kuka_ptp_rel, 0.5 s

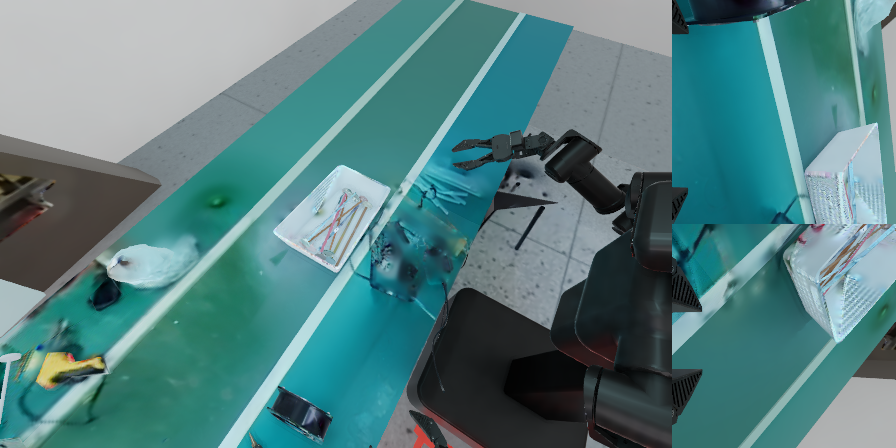R joints 27 -28 -34 -134 6 30 52, 447 -393 175, 81 25 -53, 53 -72 46, 46. L joints 34 8 62 -135 7 39 -74, 271 442 146, 77 -32 -56, -37 -93 1, 108. Camera 393 469 947, 29 -43 -86, -83 -55 0

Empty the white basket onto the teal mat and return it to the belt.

R: PTP_REL {A1 -5.17, A2 -7.20, A3 10.78, A4 2.52, A5 8.02, A6 -3.34, A7 -5.39}
R: GRIP(45.7)
